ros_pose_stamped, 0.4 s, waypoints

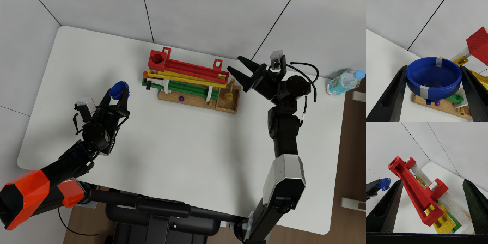R 492 -125 297, 44 90 -2, 73 -37 -57, 71. L 351 201 253, 99 1 -16, 10 -82 56, 63. Camera 163 -35 1047, 17 3 -98, 21 -98 1
right_pose: {position: {x: 0.4919, y: -0.1251, z: 0.2970}, orientation: {x: -0.692, y: -0.179, z: -0.455, w: 0.530}}
right_gripper: {position: 0.0712}
left_pose: {position: {x: 0.3508, y: 0.2014, z: 0.2528}, orientation: {x: 0.725, y: 0.228, z: 0.622, w: 0.188}}
left_gripper: {position: 0.0634}

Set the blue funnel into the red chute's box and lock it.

right_pose: {position: {x: 0.4916, y: -0.1250, z: 0.2971}, orientation: {x: -0.692, y: -0.180, z: -0.456, w: 0.531}}
right_gripper: {position: 0.0721}
left_pose: {position: {x: 0.3844, y: 0.1722, z: 0.3152}, orientation: {x: 0.684, y: 0.038, z: 0.672, w: 0.280}}
left_gripper: {position: 0.0226}
